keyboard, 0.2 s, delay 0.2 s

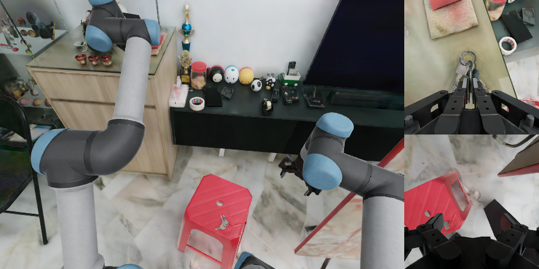R 344 633 364, 0 100 -1, 66 -1 -75, 85. L -274 440 877, 15 90 41, 94 0 -34, 6. Camera 963, 2 73 68, 100 -3 0

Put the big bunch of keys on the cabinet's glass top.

L> f1 x4
